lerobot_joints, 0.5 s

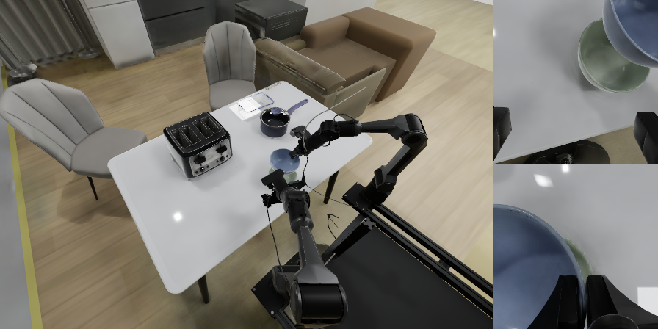R joints 38 90 -70 -8 46 52, 320 -80 142, 39 16 -91, -8 -98 -20, 3. L joints -40 67 -45 8 37 -38, 227 115 166, 52 -35 -78, -27 -93 24, 87. Camera -25 486 893, 47 -39 -79, -64 -77 0
{"right_j1.pos": 37.7, "right_j2.pos": 90.4, "right_j3.pos": -70.3, "right_j4.pos": -8.5, "right_j5.pos": 45.8, "right_j6.pos": 51.7, "right_grip.pos": 4, "left_j1.pos": -39.9, "left_j2.pos": 66.8, "left_j3.pos": -45.2, "left_j4.pos": 7.7, "left_j5.pos": 36.7, "left_j6.pos": -38.0, "left_grip.pos": 99}

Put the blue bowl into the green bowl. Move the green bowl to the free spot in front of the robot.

{"right_j1.pos": 40.4, "right_j2.pos": 89.4, "right_j3.pos": -66.0, "right_j4.pos": -10.6, "right_j5.pos": 43.4, "right_j6.pos": 54.2, "right_grip.pos": 0, "left_j1.pos": -39.7, "left_j2.pos": 54.5, "left_j3.pos": -37.7, "left_j4.pos": 7.1, "left_j5.pos": 32.4, "left_j6.pos": -28.7, "left_grip.pos": 100}
